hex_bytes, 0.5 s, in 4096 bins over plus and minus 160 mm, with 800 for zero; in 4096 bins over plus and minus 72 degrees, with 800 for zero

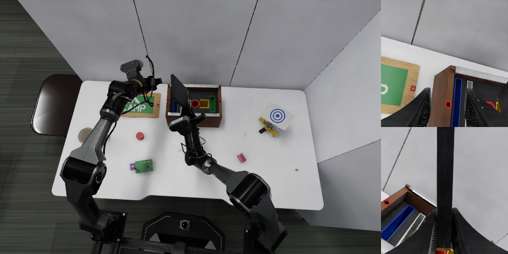R -18 785 405, -17 7 98, 84 -51 18, 12. L -158 742 488, 24 75 61, 93 -36 8, 33. Camera 996, 0 93 38, 100 0 0

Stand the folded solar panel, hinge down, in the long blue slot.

8067F88047FC7FB7FCFFF6A7B5C6537927ED72CA7E
